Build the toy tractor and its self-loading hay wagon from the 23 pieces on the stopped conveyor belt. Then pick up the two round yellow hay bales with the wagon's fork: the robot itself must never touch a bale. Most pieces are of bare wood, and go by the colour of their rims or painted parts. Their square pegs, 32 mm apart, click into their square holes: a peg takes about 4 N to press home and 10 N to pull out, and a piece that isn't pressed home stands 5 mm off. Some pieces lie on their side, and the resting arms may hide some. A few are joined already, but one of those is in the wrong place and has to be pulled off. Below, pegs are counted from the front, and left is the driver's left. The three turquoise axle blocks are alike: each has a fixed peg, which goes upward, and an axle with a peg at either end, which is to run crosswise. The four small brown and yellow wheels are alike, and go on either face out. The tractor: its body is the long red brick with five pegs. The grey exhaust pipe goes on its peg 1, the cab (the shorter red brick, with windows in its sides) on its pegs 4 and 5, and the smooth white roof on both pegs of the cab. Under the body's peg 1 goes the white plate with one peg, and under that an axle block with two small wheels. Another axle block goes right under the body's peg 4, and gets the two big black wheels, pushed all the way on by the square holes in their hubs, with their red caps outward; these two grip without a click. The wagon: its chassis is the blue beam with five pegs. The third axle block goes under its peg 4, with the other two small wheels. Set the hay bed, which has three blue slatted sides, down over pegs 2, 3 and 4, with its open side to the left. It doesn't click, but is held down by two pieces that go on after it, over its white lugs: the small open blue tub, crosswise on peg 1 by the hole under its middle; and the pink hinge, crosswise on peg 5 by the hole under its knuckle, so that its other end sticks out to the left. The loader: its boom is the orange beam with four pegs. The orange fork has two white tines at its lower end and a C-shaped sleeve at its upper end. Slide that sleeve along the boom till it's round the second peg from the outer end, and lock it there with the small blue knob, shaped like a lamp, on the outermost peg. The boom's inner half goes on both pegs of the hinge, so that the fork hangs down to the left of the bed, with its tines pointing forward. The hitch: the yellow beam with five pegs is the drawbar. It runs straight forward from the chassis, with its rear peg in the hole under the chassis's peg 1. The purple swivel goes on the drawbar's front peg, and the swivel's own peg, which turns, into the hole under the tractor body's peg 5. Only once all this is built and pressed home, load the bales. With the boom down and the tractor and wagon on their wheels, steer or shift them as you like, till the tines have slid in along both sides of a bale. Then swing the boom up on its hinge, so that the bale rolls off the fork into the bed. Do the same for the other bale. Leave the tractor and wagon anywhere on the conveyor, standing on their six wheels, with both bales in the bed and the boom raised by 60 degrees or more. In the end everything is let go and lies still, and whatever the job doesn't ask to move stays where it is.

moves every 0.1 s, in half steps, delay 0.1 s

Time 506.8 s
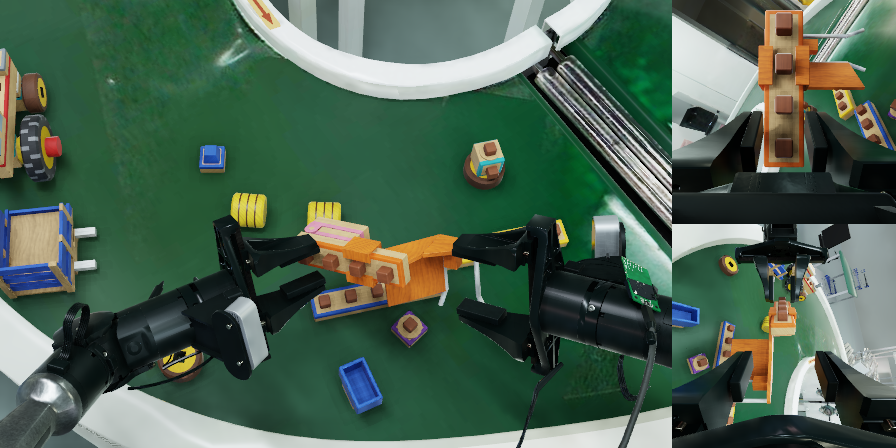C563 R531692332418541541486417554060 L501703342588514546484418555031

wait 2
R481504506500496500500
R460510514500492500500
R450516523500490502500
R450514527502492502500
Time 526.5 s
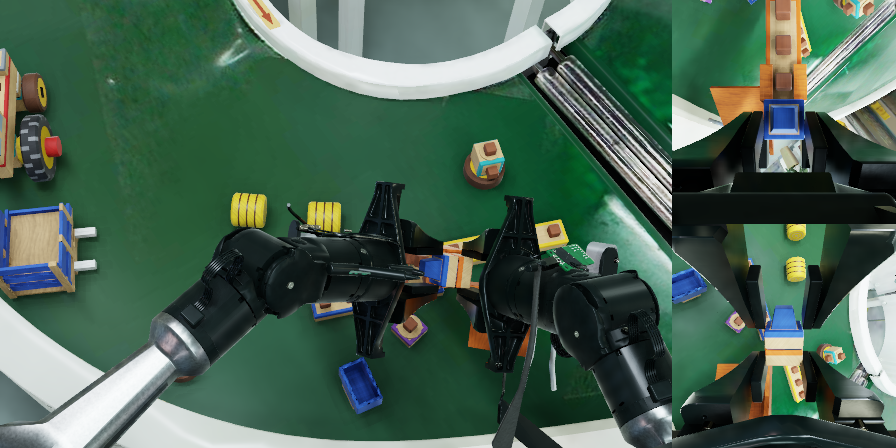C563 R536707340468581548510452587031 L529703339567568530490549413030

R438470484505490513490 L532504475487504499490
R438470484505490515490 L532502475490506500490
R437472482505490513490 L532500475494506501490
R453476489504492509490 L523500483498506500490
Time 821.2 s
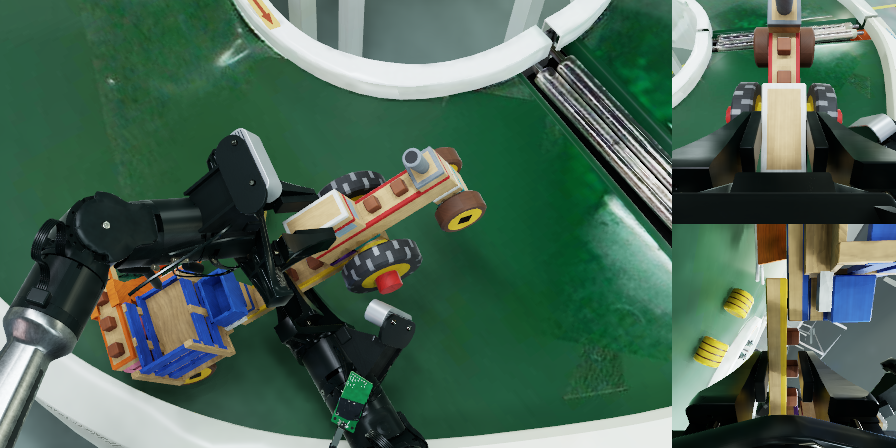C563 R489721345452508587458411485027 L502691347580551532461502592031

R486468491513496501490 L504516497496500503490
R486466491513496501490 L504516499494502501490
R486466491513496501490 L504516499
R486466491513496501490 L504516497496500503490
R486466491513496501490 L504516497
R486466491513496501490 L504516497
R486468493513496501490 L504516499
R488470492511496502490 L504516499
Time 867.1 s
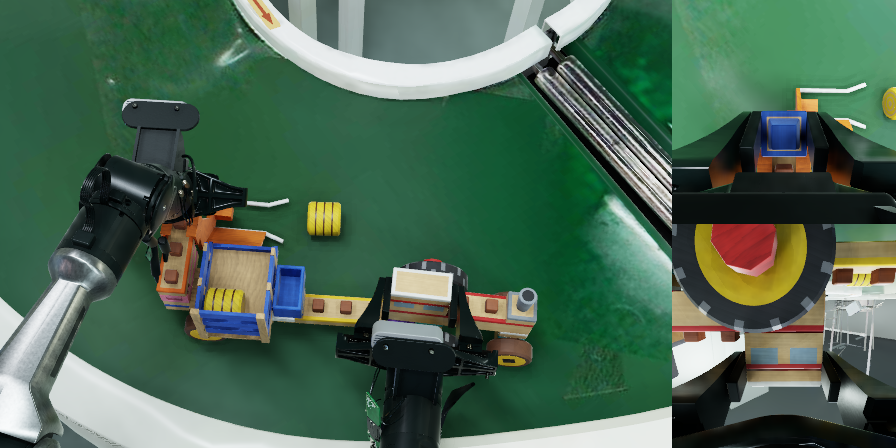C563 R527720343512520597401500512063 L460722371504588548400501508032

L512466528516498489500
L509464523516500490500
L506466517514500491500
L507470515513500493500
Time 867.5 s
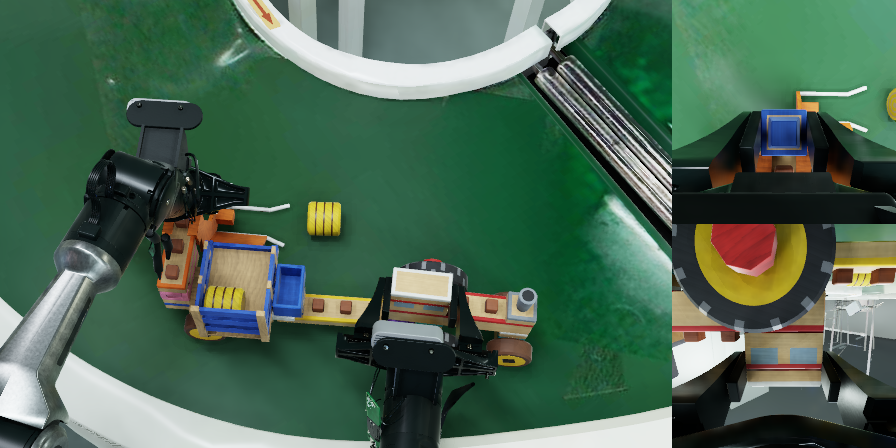C563 R527720343512520597401500512063 L461724372504589546400501508031

L505476513511500494500
L504482511509500494500
L502488512507500496500
L502492510506500499500
L502490510505500497500
L502490510505500497500
L502490510507500496500
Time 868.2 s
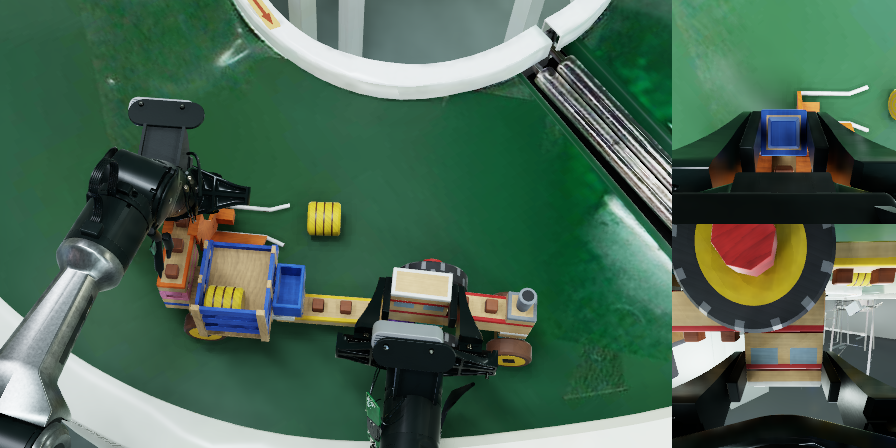C563 R527720343512520597401500512063 L461724372503589546400500508031

L504490507507500494500
L504490507507500494500
L502490510507500494500
L502490510507500494500
L502490508507500494500
R500498500 L500488502507500494500
R500496500 L499488496507498494500
R500496500 L499488496507498494500
L500490498507500494500
R520500500 L518486496507500494500
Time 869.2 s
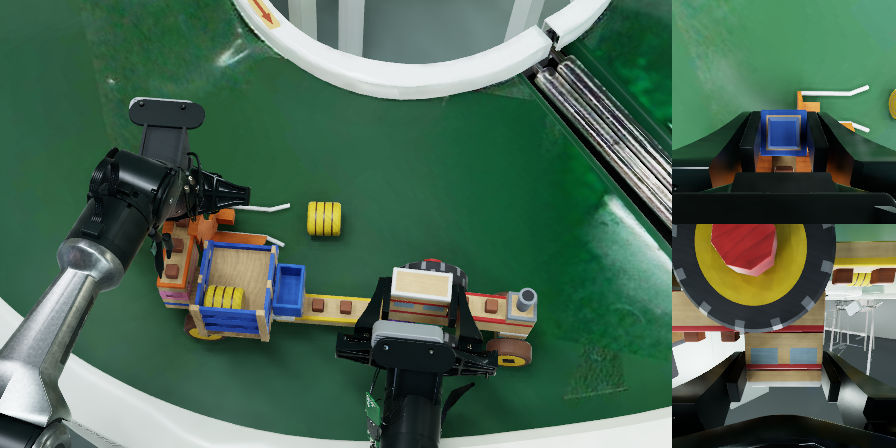C563 R527720343512520597401500512063 L461724372503589546400499509031

R539502500 L536484495507502494500
R557504500 L554484493507502494500
R569504500500500498490 L564484493507500494500
R575506499 L568482494505500495500
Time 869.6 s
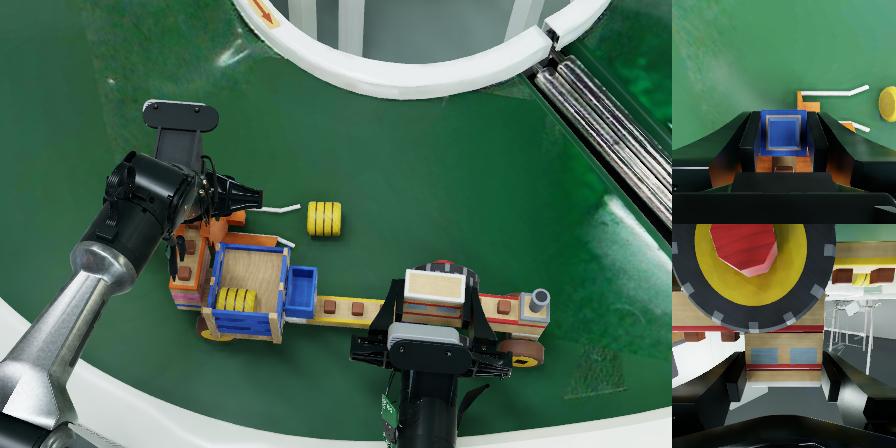C563 R532720342511520597401500511063 L465724371503588547400499509032

R577506498 L568482492505500493500
R557506500 L547482492505500493500
R551506500 L542482493505500493500
R549506500 L538482494505500495500
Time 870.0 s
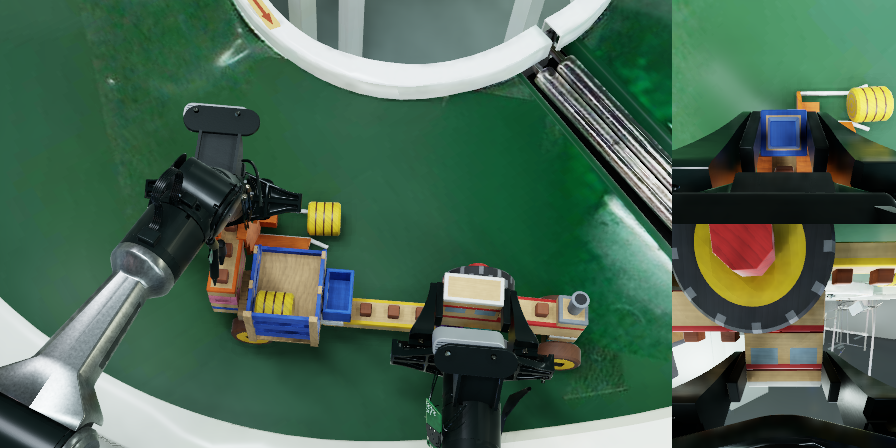C563 R541720341510520597401500510063 L475724371503588547400499509032

R551506502 L540480494505500495500
R539506502 L527480494503500495500
R535506501 L522480496503500495500
R533506501 L519480494503498495500
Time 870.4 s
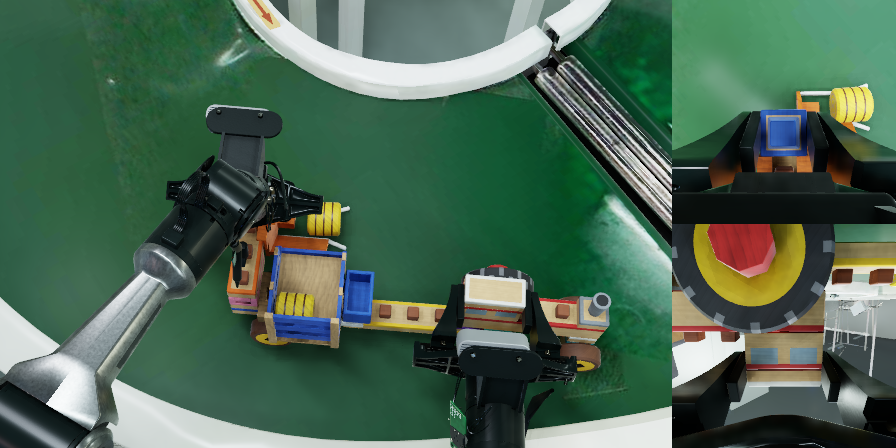C563 R546720341510520597400500510063 L480724370503588547400498509032

R535506503 L521480494505500493500
R533506503500506498490 L519480494505500493500
R529506502 L515478495505500493500
R521502502500502500490 L514482497503498493500
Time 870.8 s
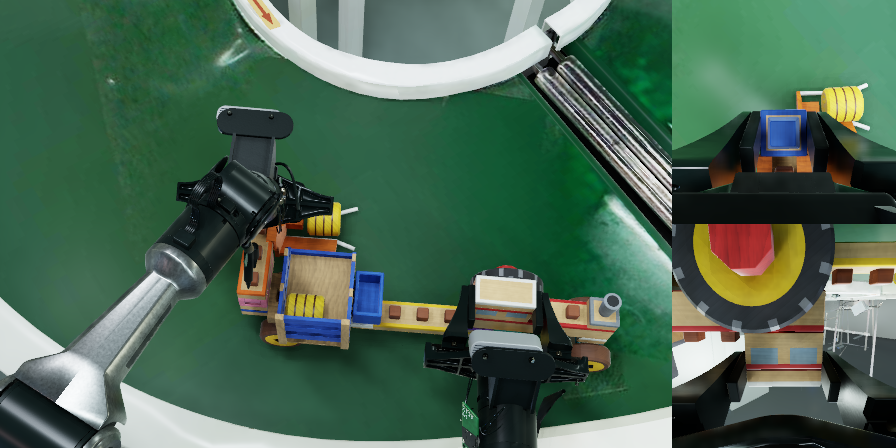C563 R549720341509520597400500510063 L483724370503588547400498509032

R513496501502500500490 L512486498503498493500
R509496502 L509486496503498493500
R507496503 L507486496503498493500
R507496503 L505486497503498493500
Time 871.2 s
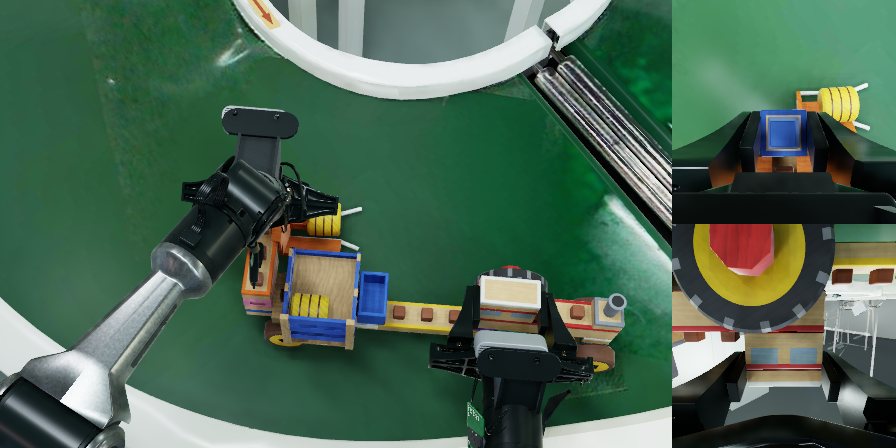C563 R550720341509520597400500509063 L484724370503588547400498509032

R507496503 L505486497502498491500
R507496503 L505486497502498491500
R507496503 L505486497503498493500
R507496503 L505486497502498491500
R507498503 L505486497502498491500
R507498503 L505486497502498491500
R507496503 L510448488512500487500
R507496503 L514412479521500481500
R507496503 L511398465523500483500
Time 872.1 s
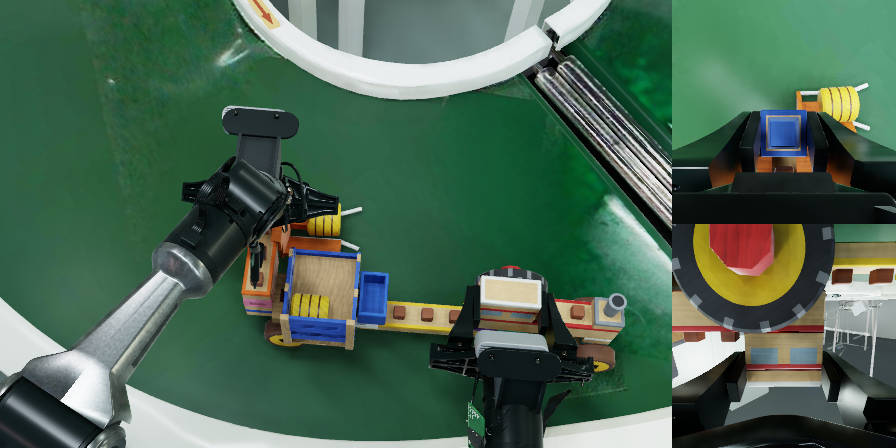C563 R550720341509520597400500509063 L484724370503588547400498509032

R505498503 L508390458525500485500
R503496504 L507384454527502484500
R505496503 L508382449527504484500
R505496503 L510394449528504486500
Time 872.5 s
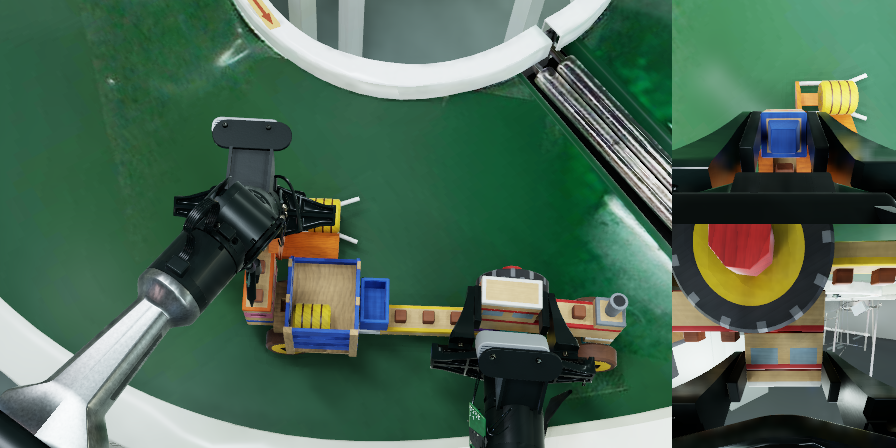C563 R551720341509520597400500509063 L483717364503585552400499506032

R505496503 L508410451528504486500
R505496503 L507424456528502488500
R505496503 L508432458530504488500
R505496503 L508438462532504487500
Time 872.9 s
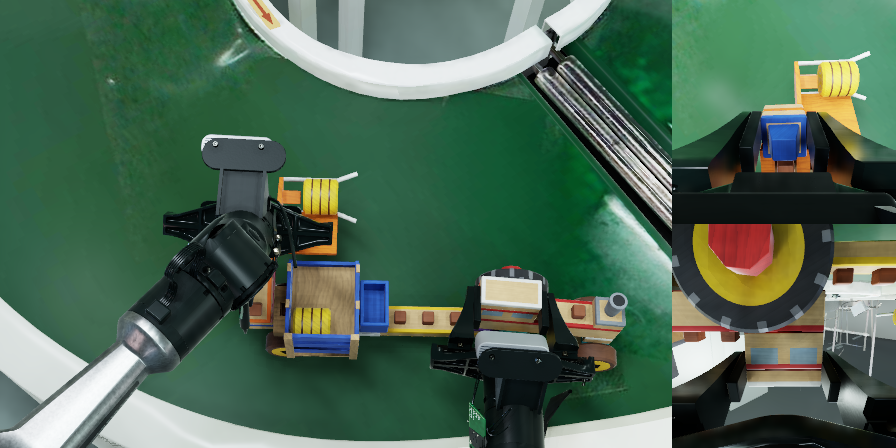C563 R550720341509520598400501509063 L482709358502579561400499506032

R505496503 L509444463532506487500
R505496503 L507452464532504487500
R505498503 L505456464531504490500
R505496503 L503462465531504490500
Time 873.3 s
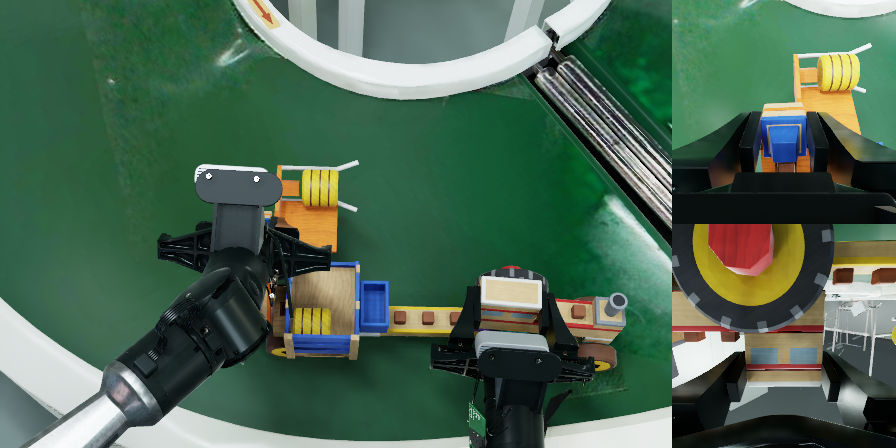C563 R550720341509520598400501509063 L482705353503570572400498506032

R505496503 L499468465529502492500
R502496502 L497472466529502492500
R502496502 L495474466527500492500
R500494502 L491478467527500494500
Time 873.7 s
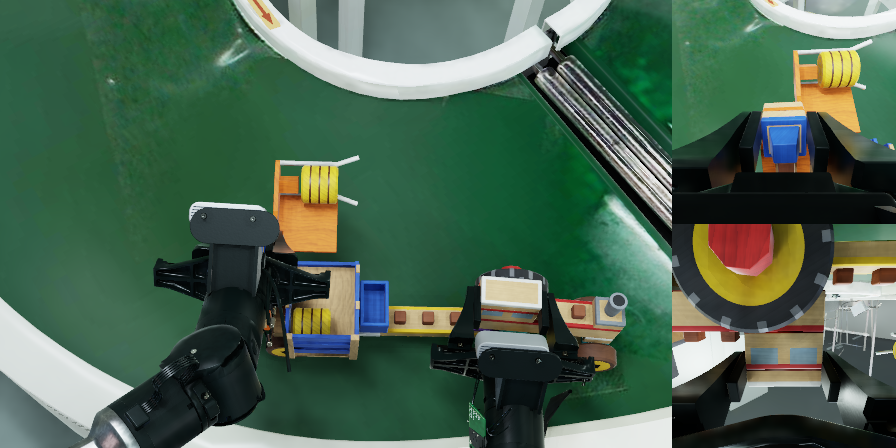C563 R550720341509520598400501509063 L482703348504558581400498506032

R500494500 L490480469525500495500
R498492500 L488482472525498495500
R496492499 L486484472524498497500
R496492499 L491492477515498495500
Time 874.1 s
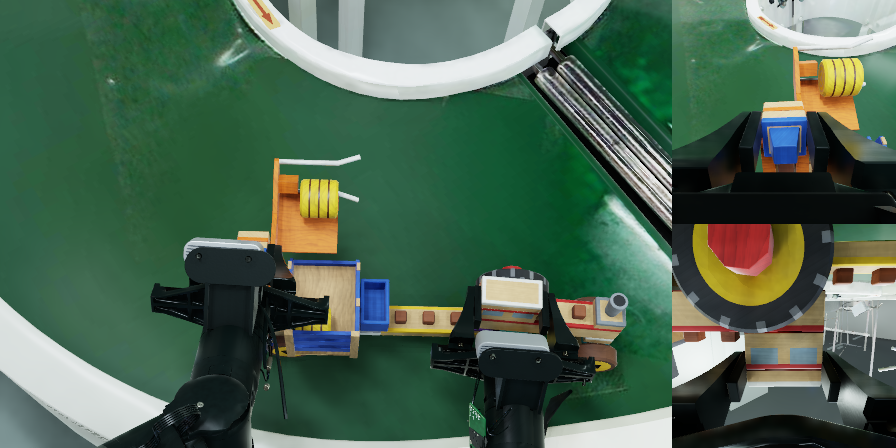C563 R551720341509520597400501509063 L482701344505547588400498507032

R496492499 L495500485507498493500
R496492499 L494500491503498493500
R494492499 L492500491
R494492499 L493500493
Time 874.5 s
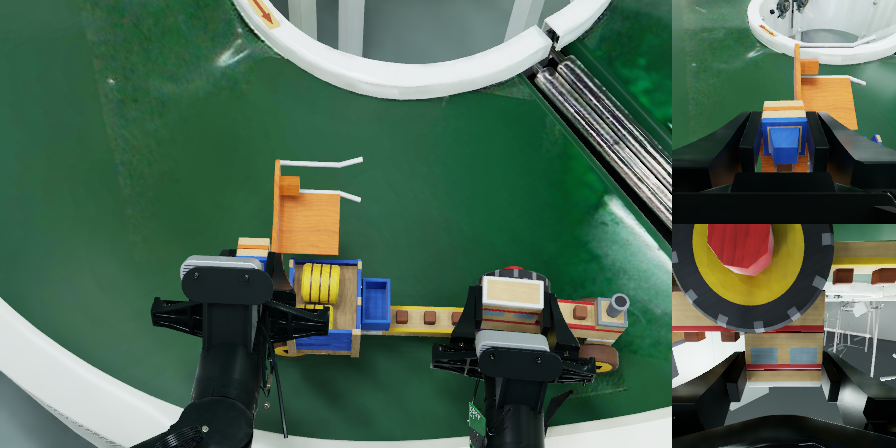C563 R551720341510521597401501510063 L483701342506543590400501506032

R494492499 L493500493
R494494501 L493500493
R496494501 L493500493
R496494501 L493500495
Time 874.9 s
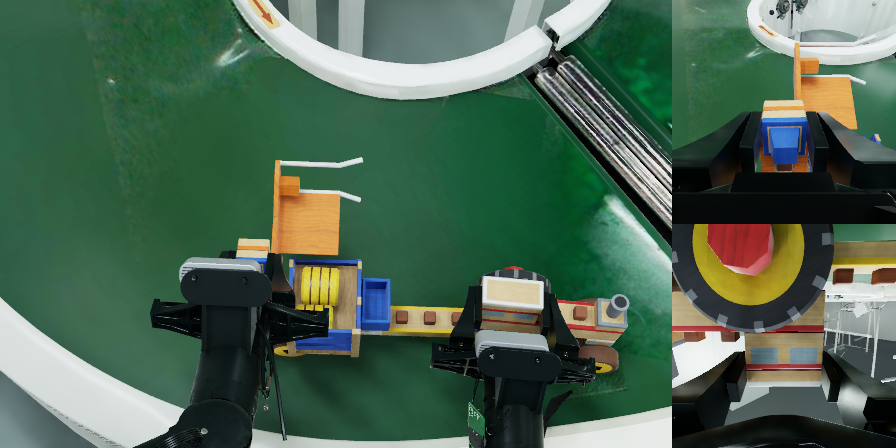C563 R551720341510521597401501510063 L482701342506543590400501506032

R496494501 L493500497
R498494500 L494500499
R498494500 L496500501
R498496500
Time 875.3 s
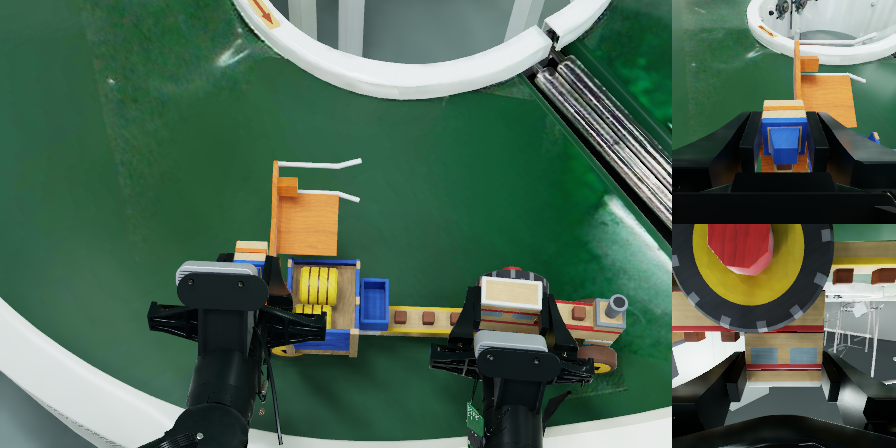C563 R550720340510521597401501510063 L482701341506543590400501506032

R498496502
R500496502
R500496500
R500496500
R500496502
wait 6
R500498500500500500514 L498500500500500500523
R500498500500500500509 L500500500500500500523
R500498500500500500507 L500494502502500500513
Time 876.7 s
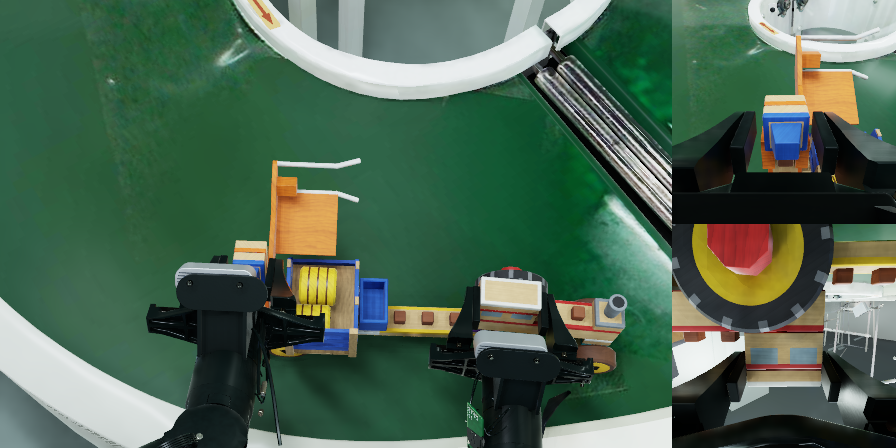C563 R550720341510521597400500510067 L481702341506544590400501506047

L503486504
L503486504
L503486504
L503486504
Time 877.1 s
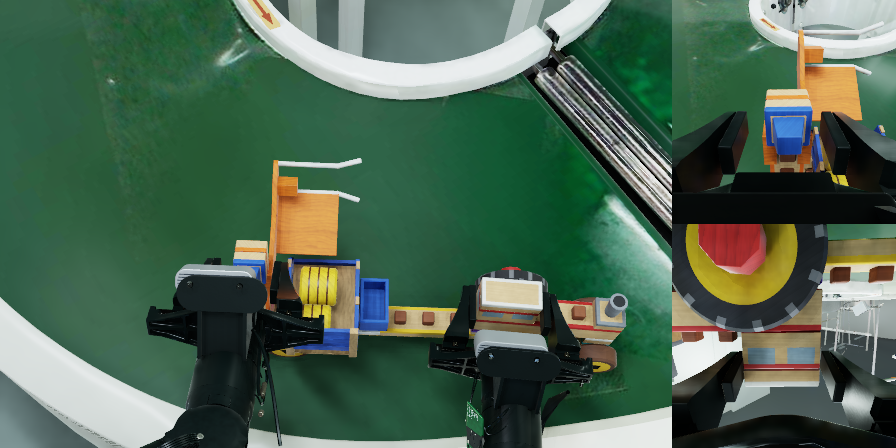C563 R550720341510521597401499510071 L481703341505545589400501506054

L503488504
L502492502
R498478490 L500496500
R496458480
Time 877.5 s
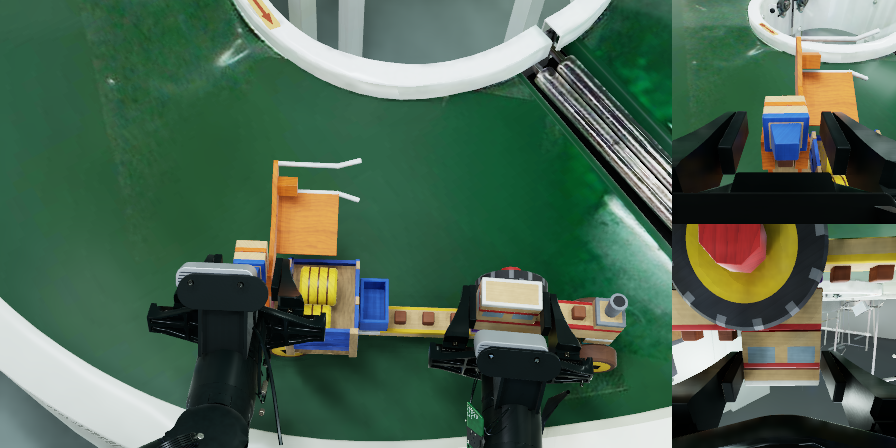C563 R550719340510521597400500510071 L482702341506543590400501506054

R492444473500498500500 L499486486
R490442469498496498500 L500472471
R505432485502496502500 L500462459500502500500
R518422500509498504500 L497462456
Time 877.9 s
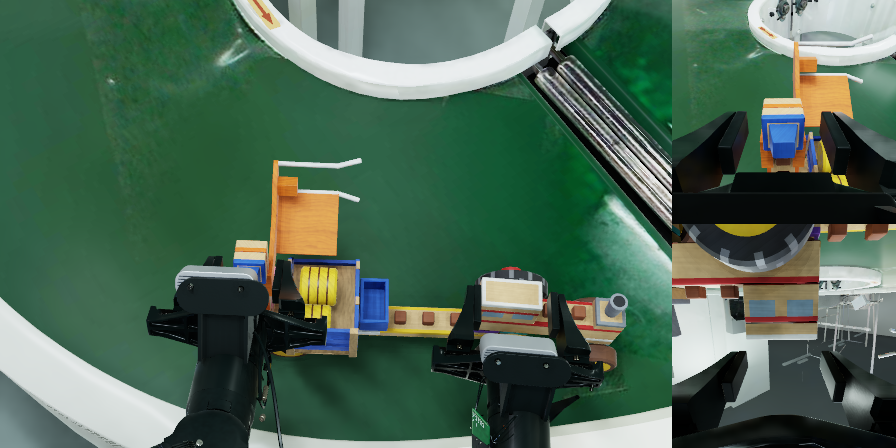C563 R550709337509519598400499510071 L482699339506542590400501506054

R540406514518498509500 L486458462
R553396520522500508500 L477454468494498501500
R557396517524498505500 L460450474489498498500
R553400511523498503500 L446450474485498497500
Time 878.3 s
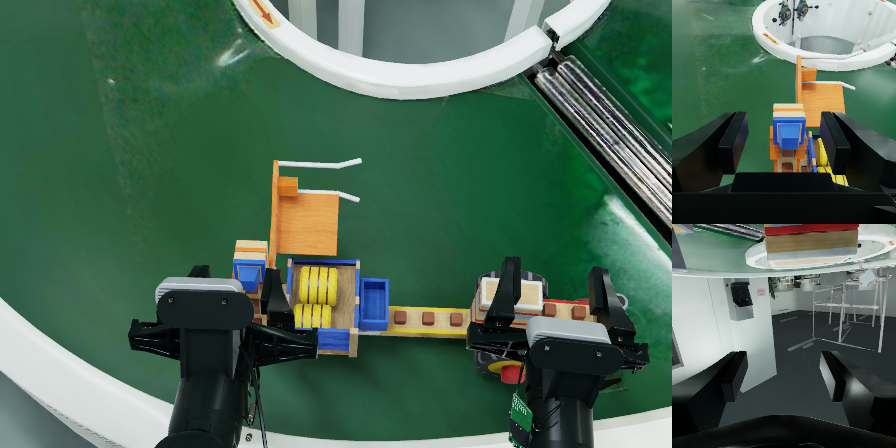C563 R558692338510509599401493511071 L479690334506543590400503505054

R544418505519498502500 L440470478481500496500
R535432501514498499500 L441490480478502494500
R517460503508496498500 L460520486478504494500
R505482505 L480538494483506495500
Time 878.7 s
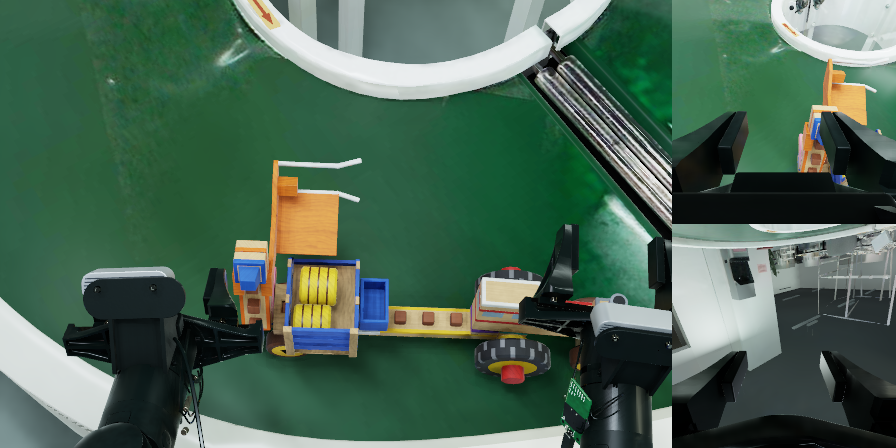C563 R567677339512497599401490511071 L467684330503552586400507499054

R495500507 L502532500489508496500
R491508508 L519522502495512497500
R491508508 L529512502499512496500
R491508506 L529508504500512498500
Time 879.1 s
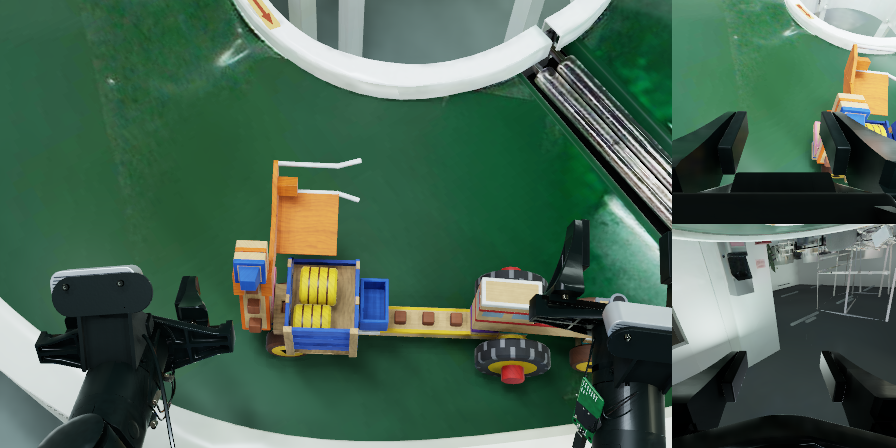C563 R568675339511496599401490510071 L462687329501557582400508496054

R493508506 L529508504500512498500
R495508505 L529508504502512498500
R497508505 L527508503502510498500
R499506504 L519506502500506498500
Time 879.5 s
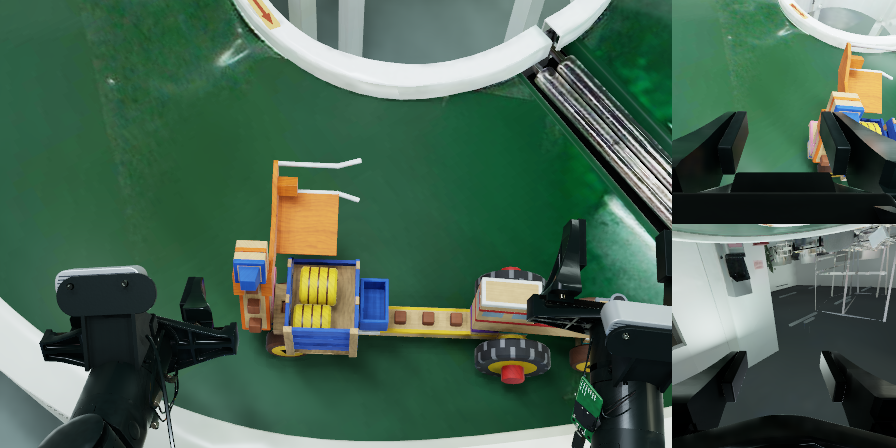C563 R567675339510496599401490509071 L463688329504557582400508499054

L513504501
L508502500
hold
hold
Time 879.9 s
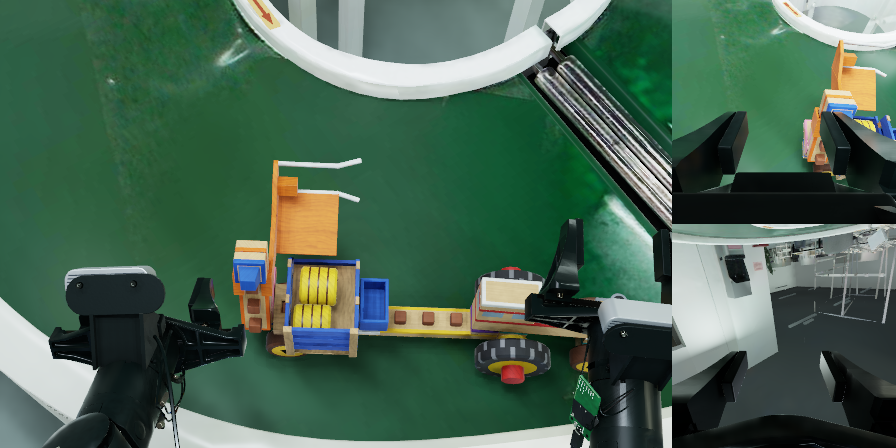C563 R567676340509497600401490509071 L465689329506557582400509501054

hold
hold
hold
hold
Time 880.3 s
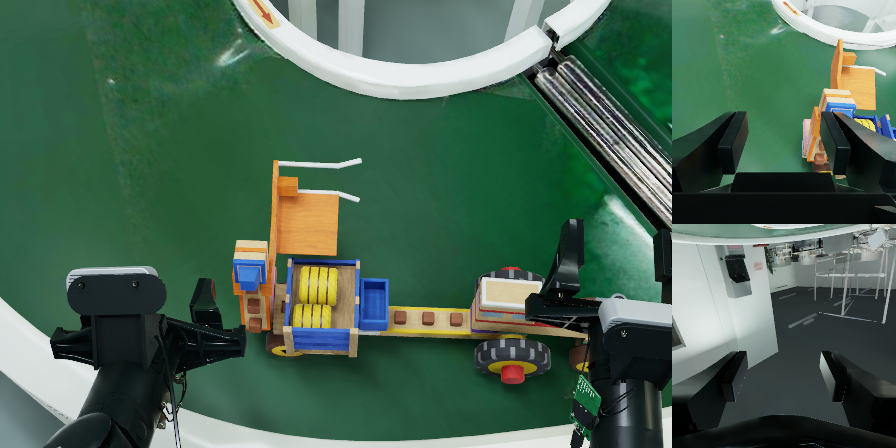C563 R567676340509497599401490509071 L465689329506557582400509501054

hold
hold
hold
hold
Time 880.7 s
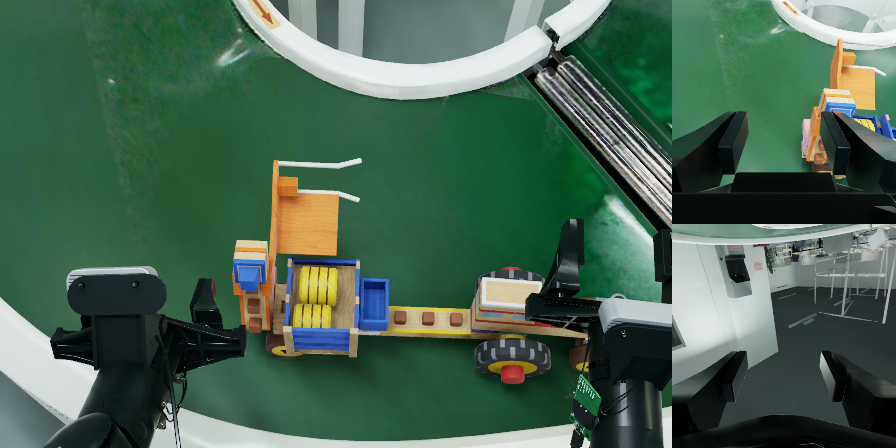C563 R567676340509497599401490509071 L465689329506557582400509501054

hold
hold
hold
hold
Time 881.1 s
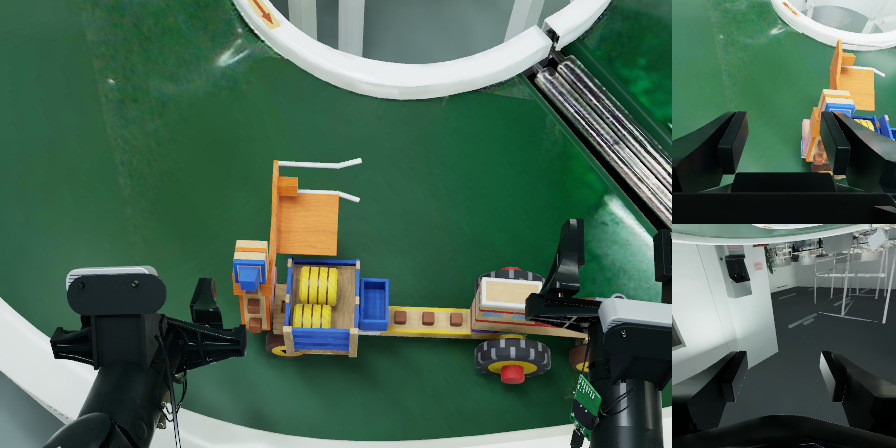C563 R567676340509497599401490509071 L465688329506557582400509501054

done
